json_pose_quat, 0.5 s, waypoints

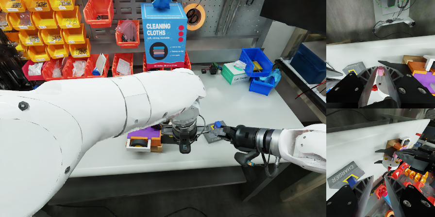R 450 -212 139, 62 53 -57, -1 74 68, 26. L 445 -103 118, 22 -15 -96, 17 98 -12, 13. Camera 96 17 658, 68 -8 -73, -12 -99 0
{"right": {"position": [0.450, -0.212, 0.139], "rotation": [0.309, 0.115, 0.879, 0.345], "gripper": 0.026}, "left": {"position": [0.445, -0.103, 0.118], "rotation": [0.114, 0.076, 0.988, -0.067], "gripper": 0.013}}

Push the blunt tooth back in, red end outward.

{"right": {"position": [0.450, -0.213, 0.140], "rotation": [0.309, 0.112, 0.880, 0.344]}, "left": {"position": [0.457, -0.108, 0.114], "rotation": [0.114, 0.077, 0.988, -0.065], "gripper": 0.000}}
